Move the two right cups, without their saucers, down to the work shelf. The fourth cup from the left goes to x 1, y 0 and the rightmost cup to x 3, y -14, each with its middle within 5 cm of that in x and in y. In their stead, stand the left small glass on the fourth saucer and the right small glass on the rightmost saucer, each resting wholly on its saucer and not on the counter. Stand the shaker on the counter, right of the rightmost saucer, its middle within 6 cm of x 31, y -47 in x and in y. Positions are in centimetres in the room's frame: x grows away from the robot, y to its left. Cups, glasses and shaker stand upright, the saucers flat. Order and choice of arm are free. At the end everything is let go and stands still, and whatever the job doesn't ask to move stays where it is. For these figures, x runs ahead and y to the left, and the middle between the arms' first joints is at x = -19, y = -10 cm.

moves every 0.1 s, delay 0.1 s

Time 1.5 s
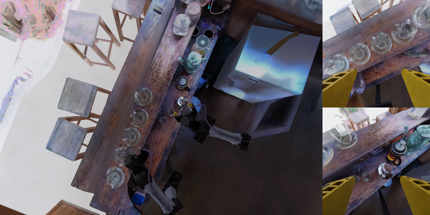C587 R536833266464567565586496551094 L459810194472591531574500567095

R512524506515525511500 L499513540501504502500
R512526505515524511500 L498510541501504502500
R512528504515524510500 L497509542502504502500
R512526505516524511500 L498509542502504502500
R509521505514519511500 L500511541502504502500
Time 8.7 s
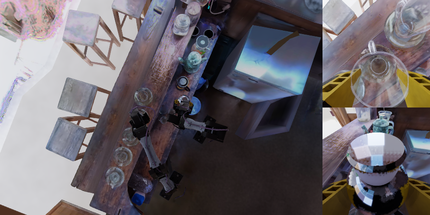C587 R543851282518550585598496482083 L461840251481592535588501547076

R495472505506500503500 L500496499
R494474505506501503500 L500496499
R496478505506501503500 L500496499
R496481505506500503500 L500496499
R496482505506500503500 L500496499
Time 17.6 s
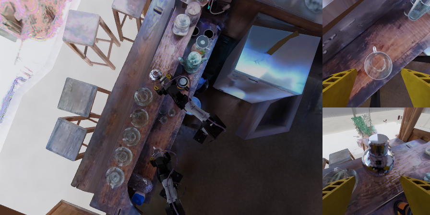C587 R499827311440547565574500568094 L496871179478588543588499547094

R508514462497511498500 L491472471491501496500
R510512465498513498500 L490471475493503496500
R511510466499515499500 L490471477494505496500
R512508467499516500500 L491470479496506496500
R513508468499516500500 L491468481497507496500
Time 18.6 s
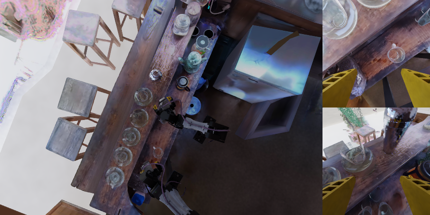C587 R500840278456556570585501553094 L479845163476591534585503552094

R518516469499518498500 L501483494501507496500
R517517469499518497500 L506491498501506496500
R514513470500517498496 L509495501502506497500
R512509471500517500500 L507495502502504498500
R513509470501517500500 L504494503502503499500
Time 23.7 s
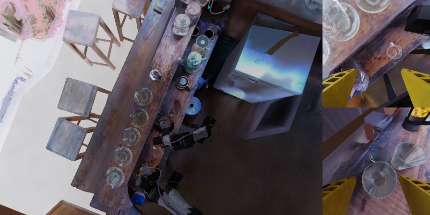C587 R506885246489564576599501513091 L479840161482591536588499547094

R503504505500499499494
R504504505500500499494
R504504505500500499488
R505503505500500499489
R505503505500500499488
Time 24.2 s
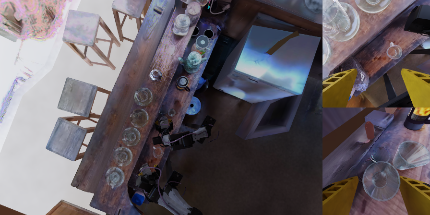C587 R505886246488564576599501514079 L479840161482591536588499547094

R505502505500500499488
R503502504500500499488
R501501501500500500488
R500500500500500500488
R500500500500500500488
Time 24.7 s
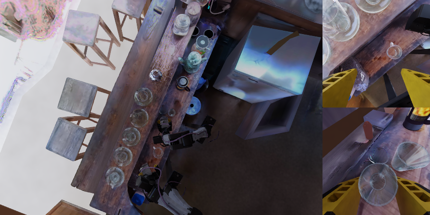C587 R506887247489564576599500514058 L479840161482591536588499547094

R500500500500500500488
R500500500500500500494
R500500500500500500494
R501492500500500500494
R501484499500500500504
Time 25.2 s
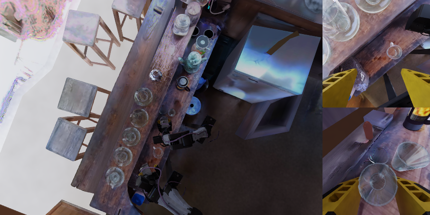C587 R506887247489564576599500514057 L479840161482591536588499547094

R506472497
R509461495
R507449494
R505444494
R504441495
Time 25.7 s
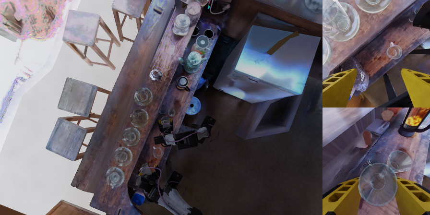C587 R509877247489564576599500514057 L479840161482591536588499547094

R505440497
R503438497
R501437496
R501438496
R503440497
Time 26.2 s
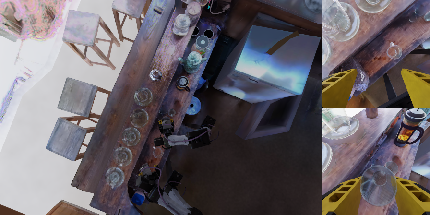C587 R509856247489564576599501514056 L479840161482591536588499547094

R504450497
R505458497
R505471497
R503480497
R501485496
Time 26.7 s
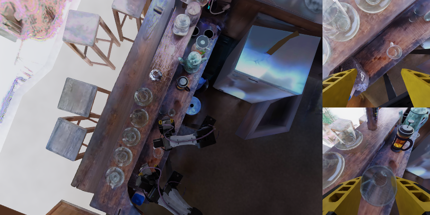C587 R510843247491564576599498514056 L479840161482591536588499547094

R499486496499500503500
R497486496499500504500
R497486495499500505500
R497488496499500504500
R498492497499500503500
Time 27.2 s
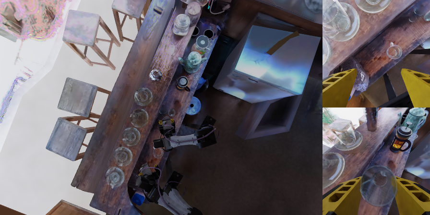C587 R510841247491564576599498514056 L479840161482591536588499547094

R500497499
hold
hold
hold
R493500500499495500500
R486500501498490500500
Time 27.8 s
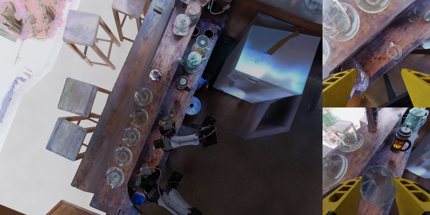C587 R509839246490564576599500514056 L479840161482591536588499547094

R475499502497482501500
R468501503496477500500
R463503504496473499500
R458504503495471499500
R456504501495469500500
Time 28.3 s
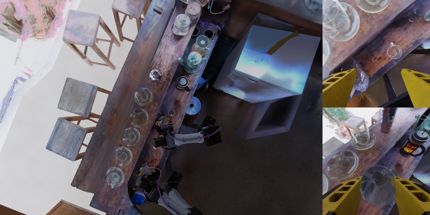C587 R501837247473567570594502534056 L479840161482591536588499547094

R454503500495468500500
R452501499495467501500
R451499498495467502500
R451498498495466502500
R450498497495466502500
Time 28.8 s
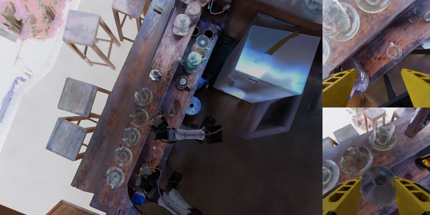C587 R489838248456572553577501563056 L479840161482591536588499547094

R447497496495466503500
R444495495494466504500
R444495495494465504500
R446494495495465504500
R447495495495465504500
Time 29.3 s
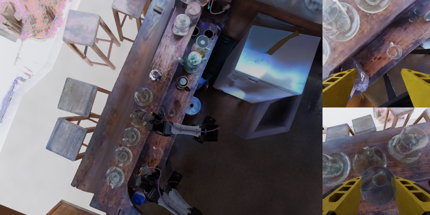C587 R475838249444577530551504586056 L479840161482591536588499547094

R449496494495465503500
R458505494495469503500
R466513494496474502500
R478519493497481502500
R483519494497487503500
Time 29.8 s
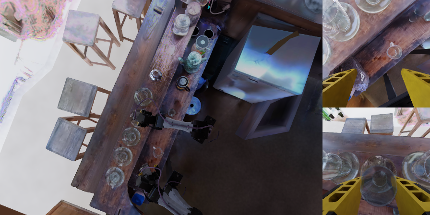C587 R461839249440579508523507597056 L479840161482591536588499547094

R486516497498491505500
R486514500498494506500
R487513501499495506500
R489516501498496505500
R490517501498496505500
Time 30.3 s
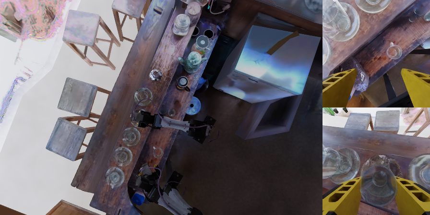C587 R460843247440580503516508598056 L479840161482591536588499547094

R490517501498497505500
R490515502498497505500
R490515502498497505500
R490515502498497505500
R490514502498497505500
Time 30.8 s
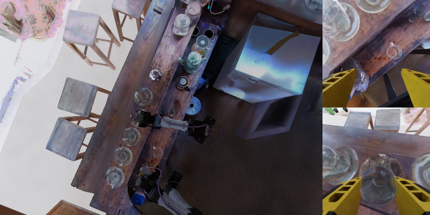C587 R460846247440580503516508598056 L479840161482591536588499547094

R491512502498497505500
R491510502498497505500
R491508502498497505500
R491508501498497505500
R491508501498497504500
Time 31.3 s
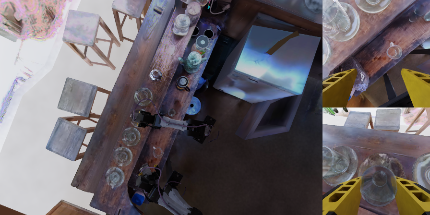C587 R460848247440580503516508598056 L479840161482591536588499547094

R492507501499497504500
R493502500500498504500
R495499500500499503500
R497499500
R498499500
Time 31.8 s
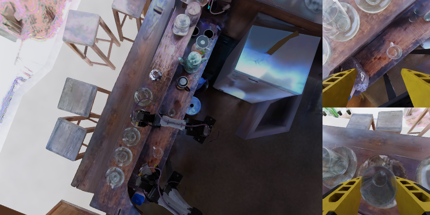C587 R458850248437578500513510599056 L479840161482591536588499547094

hold
hold
hold
R500499501500500500532
R500499501500500500532
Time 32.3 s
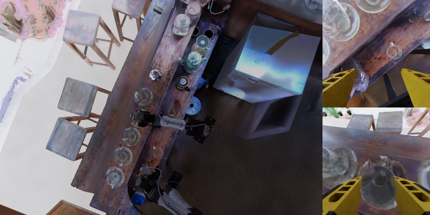C587 R458850248437577500513510599063 L479840161482591536588499547094

R500499500500500500519
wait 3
R506491499
R511482498
R516469497
R519456496
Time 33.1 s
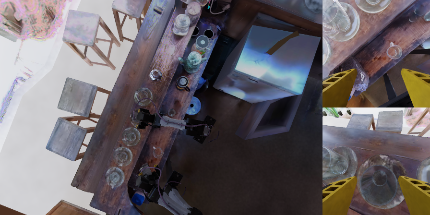C587 R458849247437578500513510599087 L479840161482591536588499547094

R517448500501501501500
R513449504501502499500
R512458517501505496500
R513466528501508494500
R518473536501510491500
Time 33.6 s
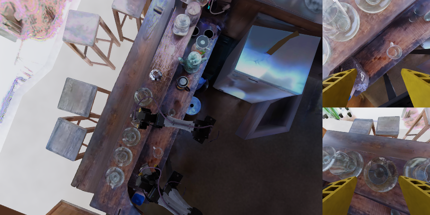C587 R461833250437578501515510598087 L479840161482591536588499547094

R520476538502510490500
R520478537502510489500
R520485536502510488500
R520491535501510486505
R521495535500510485505
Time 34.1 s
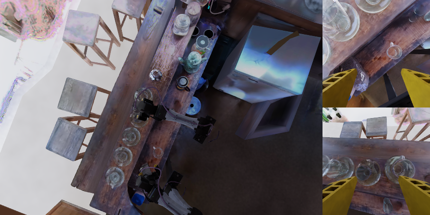C587 R465822266443581510529508596088 L479840161482591536588499547094

R522495536500510485500
R523494536500510485500
R522506533500510486500
R521518528500508486500
R518521516499505488500
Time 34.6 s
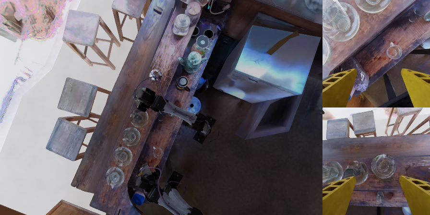C587 R470818281454587518542504591092 L479840161482591536588499547094

R512524507500503491500
R507521502501501495500
R505521501501501497500
R504520501
R502514502
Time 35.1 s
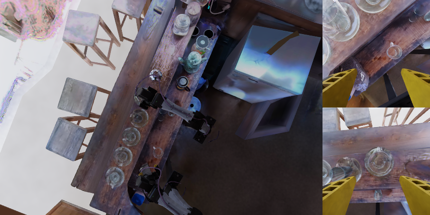C587 R473828284463591517545502589092 L479840161482591536588499547094

R501511502
R502511502
R503510501
R503509501
R503509501
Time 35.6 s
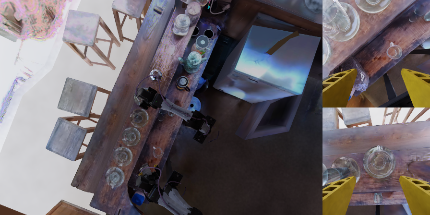C587 R473833284462591517545502589092 L479840161482591536588499547094

R503506501
R503503501
R503501501
R504501501
R505502500
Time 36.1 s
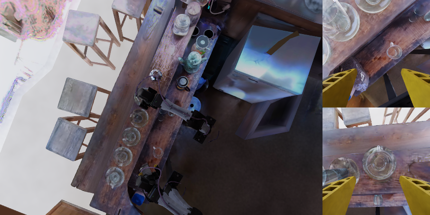C587 R472835284462591517545502589092 L479840161482591536588499547094

R504501500
R503499500
R501497500
R501497499
R501497499
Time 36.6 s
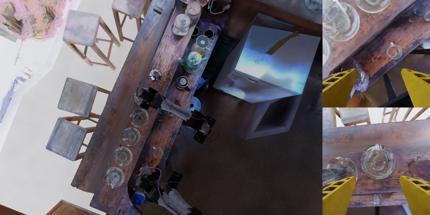C587 R473836285464591519545500589092 L479840161482591536588499547094

R501497499
R501497499
R501497499
R501497499
R501497499
R500497499
R500497499
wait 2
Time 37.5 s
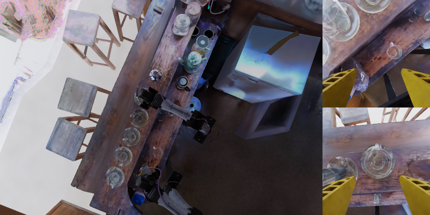C587 R474835285464591519545500589092 L479840161482591536588499547094

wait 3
R494508504
R489515509
R486526510
R483537510
R483542510
R484543510
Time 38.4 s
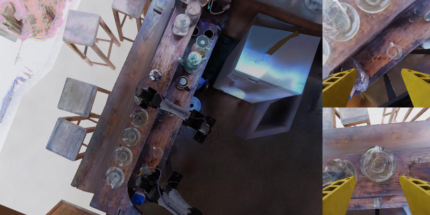C587 R471839286463591519545500589092 L479840161482591536588499547094

R487538508
R489534507
R492529505
R493526505
R495524504
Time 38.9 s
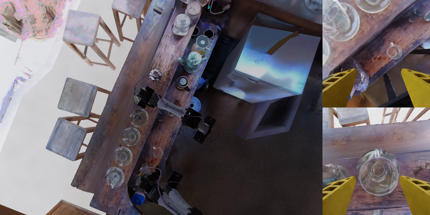C587 R468845288462590520545500589092 L479840161482591536588499547094

R497524503
R497523502
R497522502
R498522502
R498522502
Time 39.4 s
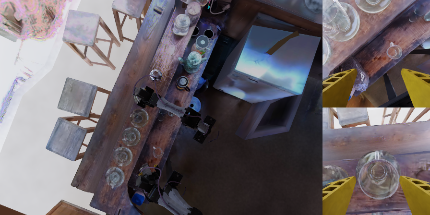C587 R467846288461590520545500589092 L479840161482591536588499547094

R499522502499500498494
R499522502499500498494
R499519501499500498488
R500512501499500498488
R500504501499500500488
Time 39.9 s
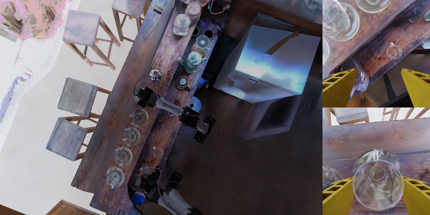C587 R467851289463591520546499589081 L479840161482591536588499547094

R500502501500500500488
R500502501500500500494
R500502501500500500494
R500495501500500500494
R500487501500500499504
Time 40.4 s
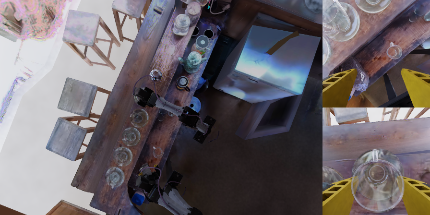C587 R467851289463591520546499589080 L479840161482591536588499547094

R500476500
R500465500
R500459500
R498457501
R498465501501500503500
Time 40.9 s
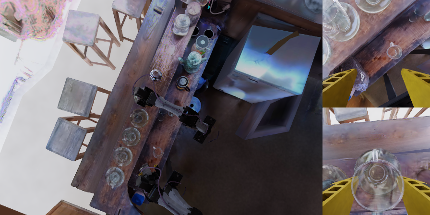C587 R467847289466592518546499589080 L479840161482591536588499547094

R499472500501500503500
R499476500502500503500
R497477500502499504500
R496476501502499504500
R495476501502499505500
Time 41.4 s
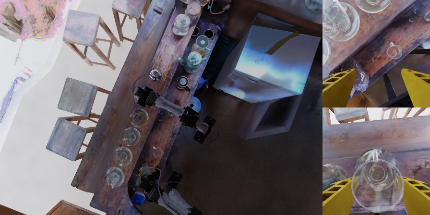C587 R468845289467593517546499589080 L479840161482591536588499547094

R495476501502500505500
R496480501502500504500
R497482500502500504500
R498484500502500503500
R498488500501500503500
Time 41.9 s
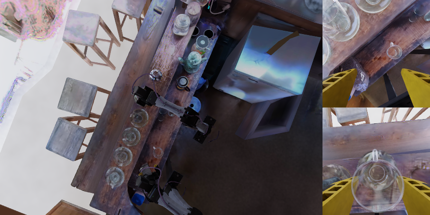C587 R467842289465592518546499589080 L479840161482591536588499547094

R499494500
hold
R500503499
R500504499
R500504500
R500503500
R500503500
R500503500
R500503500
R500503500
R500503500
R506502494500498499500
R512502487500497499500
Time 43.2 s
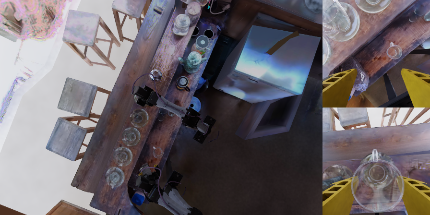C587 R467839289463591519546500589080 L479840161482591536588499547094

R521500477500494499500
R526493471501492500500
R525487467502490503500
R523486465502489504500
R522490464501488503500
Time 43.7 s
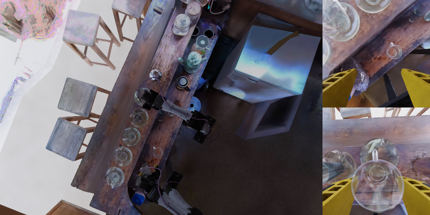C587 R478839281464592516541500591080 L479840161482591536588499547094

R523494465501489502500
R523498464501489501500
R524500463501489500500
R523501462500488500500
R522504462500488501500
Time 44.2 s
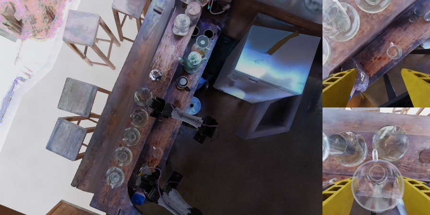C587 R488837267461591512530500595080 L479840161482591536588499547094

R522508462500488500500
R521511461500489500500
R518515461500489500500
R516517461500489501500
R514521462500490500500
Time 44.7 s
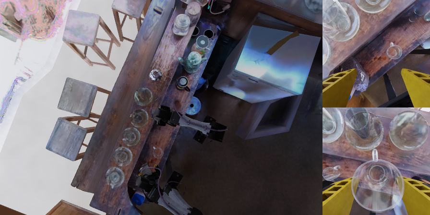C587 R498840252460591507517500599080 L479840161482591536588499547094

R511522463500490501500
R509524464500491501500
R507526466501493501500
R506526467501494501500
R505527468501494501500
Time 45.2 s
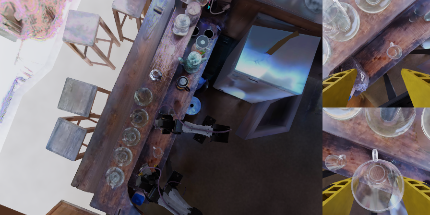C587 R503849236460592500502501600080 L479840161482591536588499547094

R505527470501495502500
R505528471501495502500
R505531473501496502500
R504534474501496501500
R503540478502497500500
